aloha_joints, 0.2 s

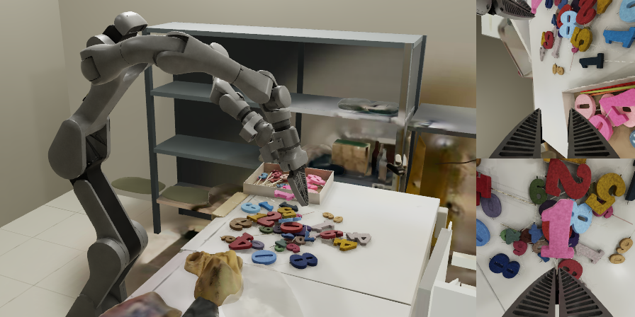R joints 61 -14 -141 -66 -1 24 43, 684 -140 120, 35 -8 -94, 24 97 0, 1. L joints -15 82 102 -146 11 48 -4, 567 154 143, 81 -28 -52, -50 14 -86, 44. Camera 1018 -1670 832, -32 88 -34, 94 34 0
[-0.268, 1.426, 1.772, -2.553, 0.193, 0.846, -0.075, 0.36, 1.069, -0.237, -2.460, -1.151, -0.015, 0.427, 0.754, 0.01]

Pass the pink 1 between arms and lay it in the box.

[-0.304, 1.496, 1.770, -2.450, 0.252, 0.519, -0.100, 0.38, 1.084, -0.262, -2.445, -1.194, -0.045, 0.430, 0.682, 0.00]
